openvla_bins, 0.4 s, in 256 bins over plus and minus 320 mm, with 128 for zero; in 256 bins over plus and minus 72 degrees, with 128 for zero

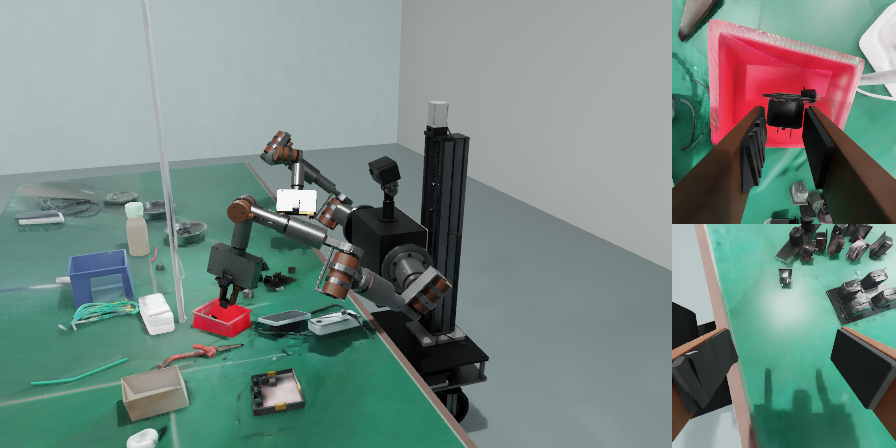R -146 19 2153, -2 96 -27, -100 -2 0, 72. L -307 212 1681, -24 93 29, -90 -32 30, 26. Base. Camera 864, 0 -94 -34

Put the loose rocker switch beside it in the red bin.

128 128 128 128 128 128 254 128 148 136 128 129 128 79 128 128 128
